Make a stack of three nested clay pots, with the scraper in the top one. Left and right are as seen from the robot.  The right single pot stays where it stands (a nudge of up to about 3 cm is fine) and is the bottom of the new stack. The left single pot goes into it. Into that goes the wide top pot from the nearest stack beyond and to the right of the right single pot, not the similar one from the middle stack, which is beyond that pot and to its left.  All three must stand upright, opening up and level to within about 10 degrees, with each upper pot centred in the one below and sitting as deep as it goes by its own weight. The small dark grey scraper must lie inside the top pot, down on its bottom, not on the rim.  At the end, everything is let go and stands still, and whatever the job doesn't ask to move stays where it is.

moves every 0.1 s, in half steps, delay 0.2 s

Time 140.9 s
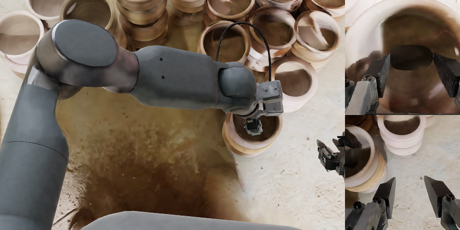C573 R596737308496579561600500506038e643617211 L561763327536593502506500400053e462639315

L500518502500500504490
L498518504
L502516504
L500514502
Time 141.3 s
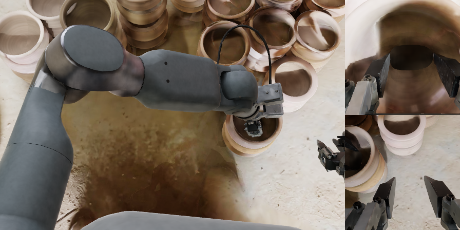C573 R596737308496579561600500506038e643617211 L562766327534594503506500400053e464641314

L500508502
L500502502
hold
hold
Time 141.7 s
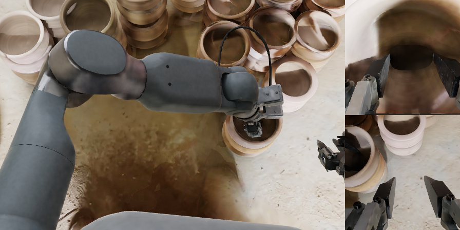C573 R596737308496579561600500506038e643617211 L562768327534594502506500400053e464643314

hold
L498502502500500500514
L498502504500500502510
L492480505500500498507
L490456501499498494500
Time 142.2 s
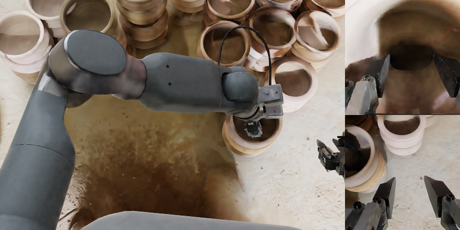C573 R596737308496579561600500506038e643617211 L562767327534594502506500400062e462642314

L484426502501498490500
L486406497501500488500
L473402495501502486500
L465406493500502484500
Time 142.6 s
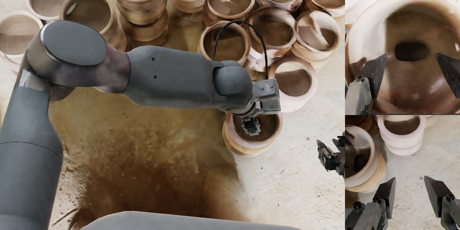C573 R596737308496579561600500506038e643617211 L558753327540591503507500400062e451636316

L443424492500502482500
L429436489502502480500
L414446487500500480500e385452477
L416448482500500482500e386454469
